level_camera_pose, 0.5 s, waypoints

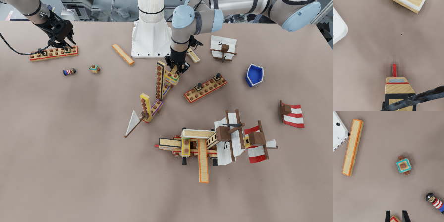R -431 547 596, 7 96 27, -50 27 -82, 22. L 80 652 532, 1 100 -1, 84 -1 -54, 32. Camera 704, 4 91 42, 100 -5 0
R392637399507596527450527418022 L520663383501600499584499446032

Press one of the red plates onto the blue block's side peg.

R357649412487582556407509465023 L520663383501600498584498446000
